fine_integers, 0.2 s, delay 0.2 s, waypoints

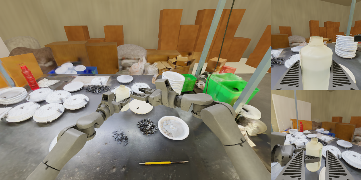R 417 20 230, 62 75 -23, 77 -63 1, 69. L 487 113 149, 92 -35 -20, -35 -94 -1, 99. Base. Camera -119 25 586, 84 0 -54, 0 -100 -1
41674,2009,22978,-19143,-9138,-15226,6925,48662,11279,14947,22358,-4135,18293,9901,0,0,0

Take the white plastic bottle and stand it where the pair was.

36667,-980,20978,-19102,-9694,-14804,5854,50673,16275,14947,22616,-3712,18380,7199,-58,0,-5
